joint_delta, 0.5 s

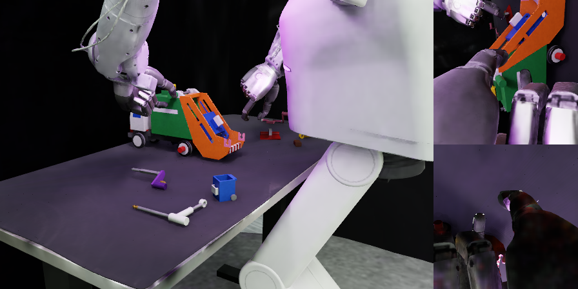R joints 128 -33 -72 120 -122 -8 -22, 364 -159 95, 29 -19 -94, -57 -82 -1, 29, tips -40 -75 199, -36 -111 197, -18 -75 99, 1 -78 91, 19 -87 80. L joints 120 -50 -57 89 -21 22 7, 433 157 183, -39 -81 -44, 74 1 -67, 27, tips -43 78 196, -41 112 197, -17 75 101, 3 76 93, 21 82 84. Camera -227 922 338, 54 -80 -26, -83 -56 0

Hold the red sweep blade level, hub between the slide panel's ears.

R492457484504502514476502t500499500i500501500 L500500500500500500500502t500500500i500499500
